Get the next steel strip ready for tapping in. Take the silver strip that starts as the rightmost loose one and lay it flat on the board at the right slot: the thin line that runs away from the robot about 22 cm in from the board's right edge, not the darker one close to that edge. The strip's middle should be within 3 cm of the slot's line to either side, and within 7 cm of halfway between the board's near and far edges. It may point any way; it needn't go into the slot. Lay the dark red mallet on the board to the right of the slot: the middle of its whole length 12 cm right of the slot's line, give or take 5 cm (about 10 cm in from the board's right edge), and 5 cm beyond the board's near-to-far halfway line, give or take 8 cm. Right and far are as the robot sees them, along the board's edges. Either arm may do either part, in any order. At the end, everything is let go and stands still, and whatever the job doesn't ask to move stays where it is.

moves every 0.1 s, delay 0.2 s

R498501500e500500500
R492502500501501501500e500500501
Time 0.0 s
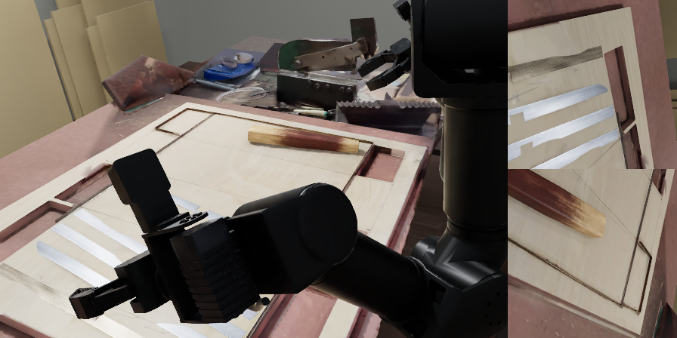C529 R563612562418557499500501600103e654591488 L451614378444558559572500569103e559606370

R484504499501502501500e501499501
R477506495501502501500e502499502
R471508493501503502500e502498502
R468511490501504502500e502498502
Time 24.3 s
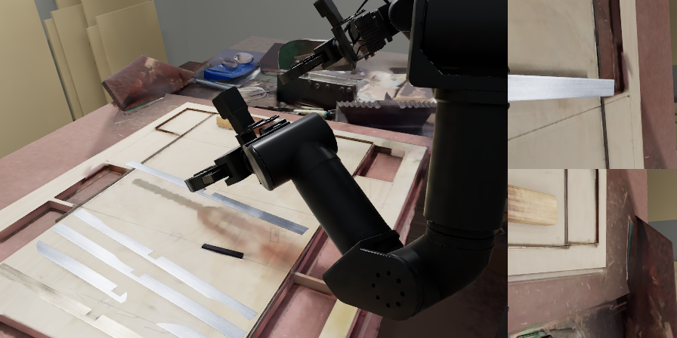C529 R518610572427558536544500590076e634595521 L468629475433557547558500582023e549606373

L494494500
L495495500
L496495500
L497495500
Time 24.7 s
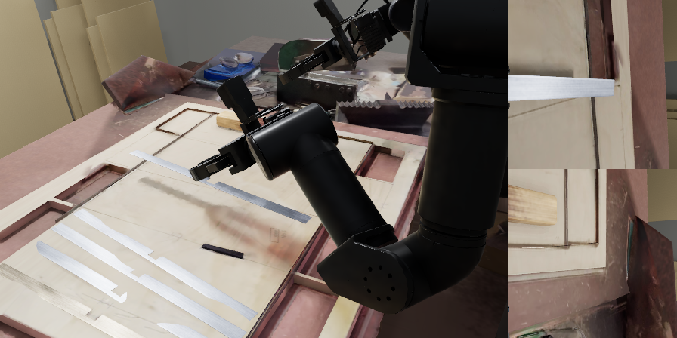C529 R518610572427558536544500590076e634595521 L468627476433556548558499582023e548606374

L498496500
L498497500
L499498500
hold
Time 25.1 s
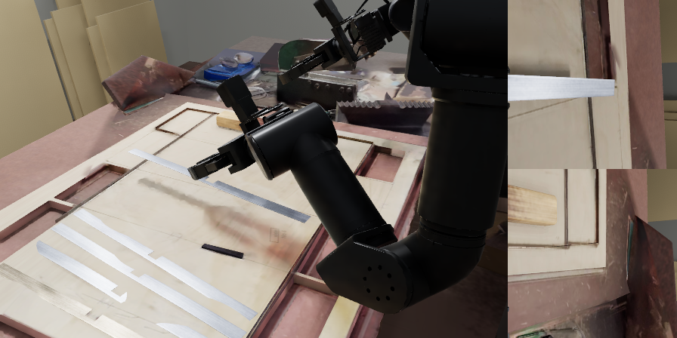C529 R518610572427558536544500590076e634595521 L467627476432556548557500582023e548606374

hold
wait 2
L502500505501500499500e499500504
L507500520504501497500e497501508
L515501541509503495500e494501514
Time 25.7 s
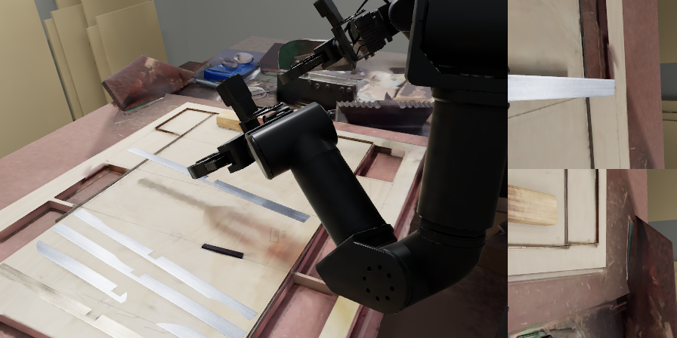C529 R518610572427558536544500590076e634595521 L468626477432555549557498582023e547606376

L522502556512503494500e492501519
L530504564513503492500e490500523
L535505567514503491500e489499526
L535507565513502490500e488498527
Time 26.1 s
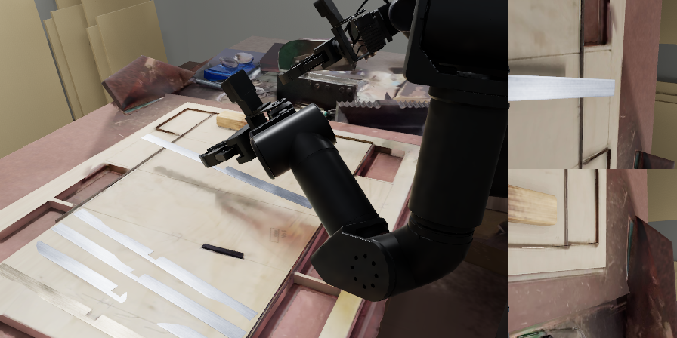C529 R518610572427558536544500590076e634595521 L477627499439551560558477578023e545606383

L535511557510501490500e488497528
L532512549508500491500e489496526
L527514539506499493500e490495524
L521514529504498495500e491495520
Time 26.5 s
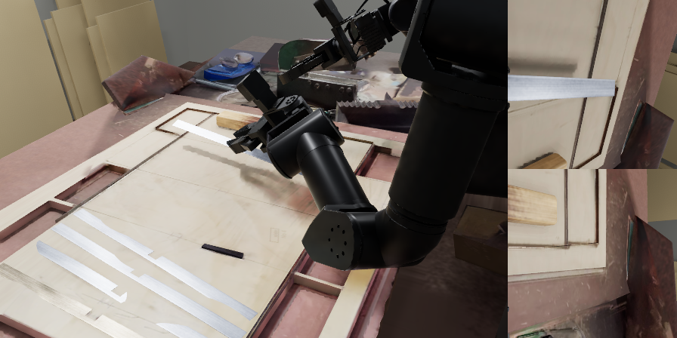C529 R518610572427558536544500590076e634595521 L490631521446550568553458573023e541605392

L515512519502499496500e493496515
L509508511e496497509
L502503505e498499505
L501501502
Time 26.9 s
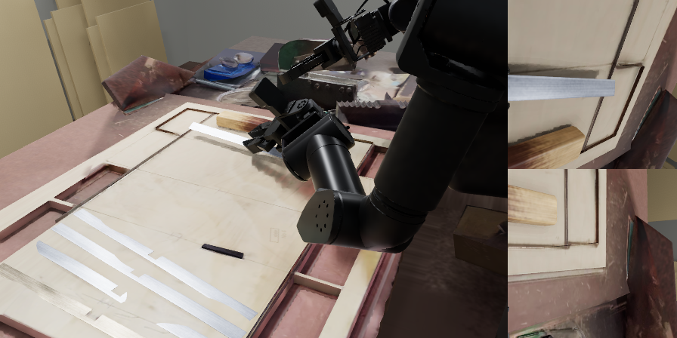C529 R518610572427558536544500590076e634595521 L495635527447550568550453573023e538604397

hold
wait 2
L501503501
L501506501
L501507500
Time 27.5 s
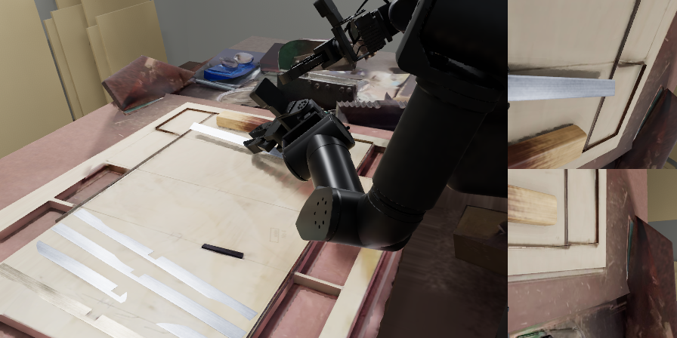C529 R518610572427558536544500590076e634595521 L495635528447550568550453573023e538604398

L501507500e492497500
L501505500e489496500
L498502499
L498500499500499500518
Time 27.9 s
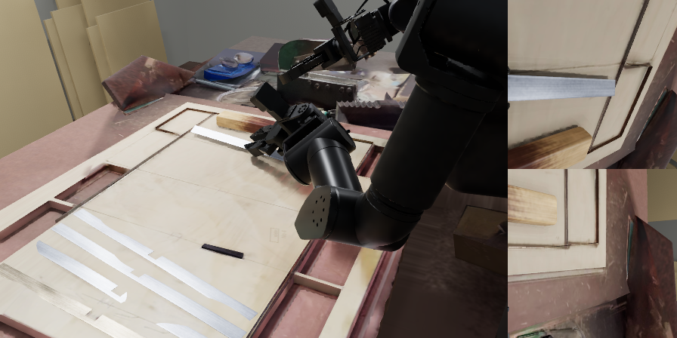C529 R518610572427558536544500590076e634595521 L496637528447550569550453573023e537603398

L500501499500499500518
L501502500500500500515
L501503500499500500506
hold
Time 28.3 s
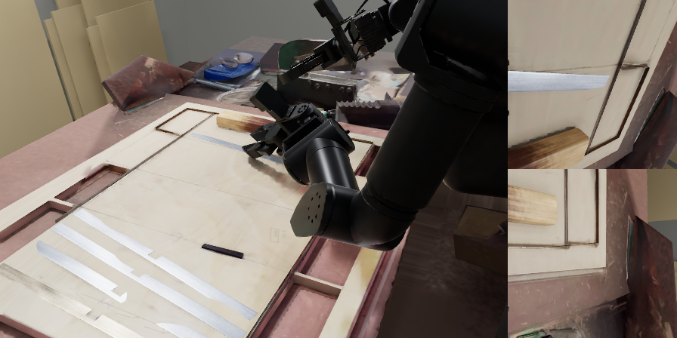C529 R518610572427558536544500590076e634595521 L495637528447550568549453573039e536603398

hold
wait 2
L500493499
L500485499
L499471493e482494491
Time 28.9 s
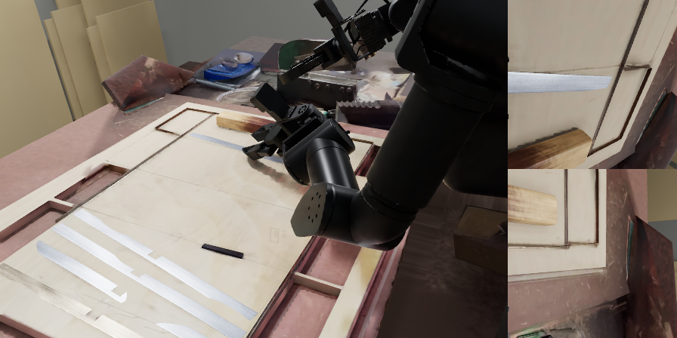C529 R518610572427558536544500590076e634595521 L496637527447551568549454574041e535603397

L497463486e477493486
L496458476
L497460468
L495466465
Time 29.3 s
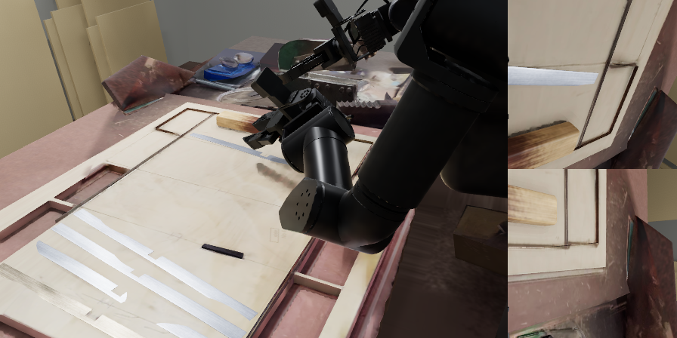C529 R518610572427558536544500590076e634595521 L496625522447551568549453574041e530601392

L496471467
L498484481
L498495494
hold
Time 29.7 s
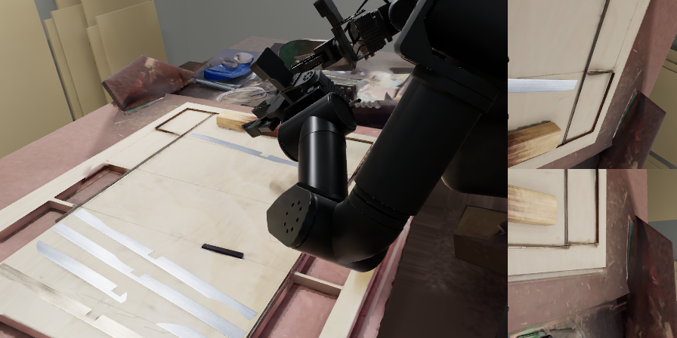C529 R518610572427558536544500590076e634595521 L495614511447550568549453573041e526600384

hold
hold
hold
hold
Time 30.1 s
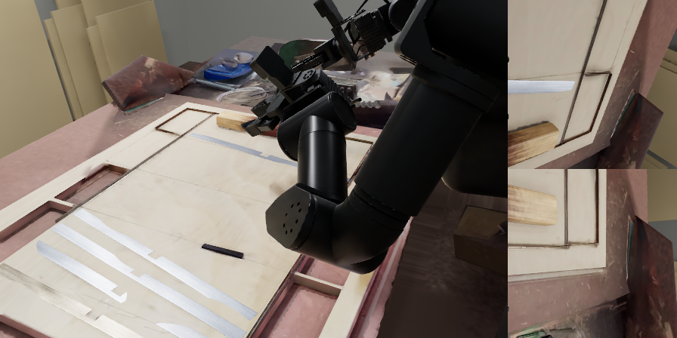C529 R518610572427558536544500590076e634595521 L495614510447551568549453573041e526600383

hold
hold
hold
hold
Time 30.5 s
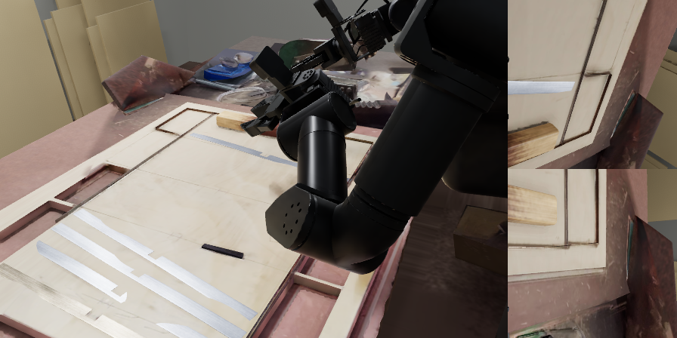C529 R518610572427558536544500590076e634595521 L495614510447551568549453574041e526600382

hold
hold
hold
hold
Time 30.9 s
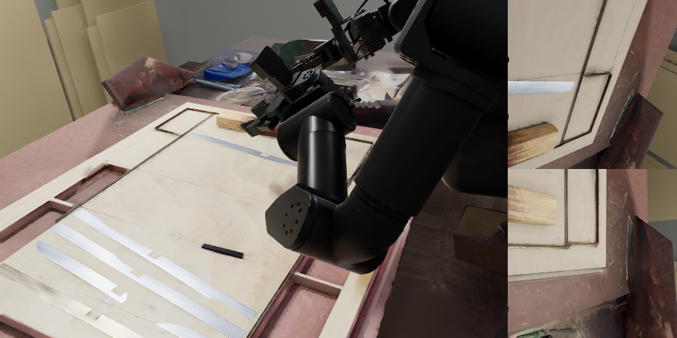C529 R518610572427558536544500590076e634595521 L495614510447551568549453573041e526600382

done
